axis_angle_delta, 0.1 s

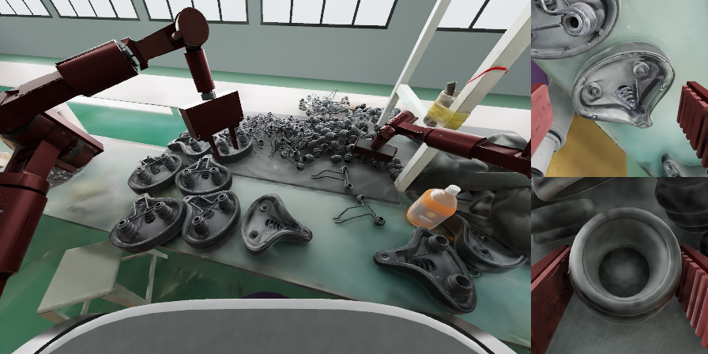R 774 -528 43, 49 -28 -83, -50 -87 0, 47. L 518 122 294, -15 -16 -98, 71 -70 1, 62. Base. Camera 60 -1 648, 69 0 -72, 0 -100 0

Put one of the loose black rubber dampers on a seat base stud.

right position: -1.0 0.8 2.1; rotation: -0.06 0.47 -0.88 0.2; gripper: 2.5
left rotation: -0.05 0.36 -0.93 0.1; gripper: 6.1
